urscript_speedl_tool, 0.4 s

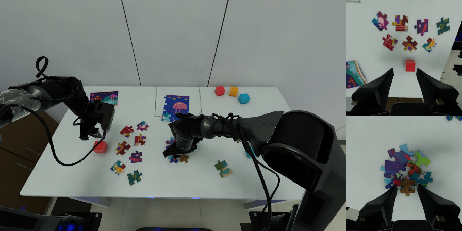R 33 591 247, -2 100 4, 90 0 44, 51. L -288 490 301, 0 100 -1, 2 -1 -100, 56. Camera 617, -1 80 60, 100 1 0

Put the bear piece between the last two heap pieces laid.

speedl(in_tool([-0.002, 0.000, 0.021, 0.00, 0.00, 0.00]), a=5) # right
rq_move(129) # right
speedl(in_tool([0.000, 0.000, 0.000, 0.00, 0.00, 0.00]), a=5) # left
rq_move(112) # left
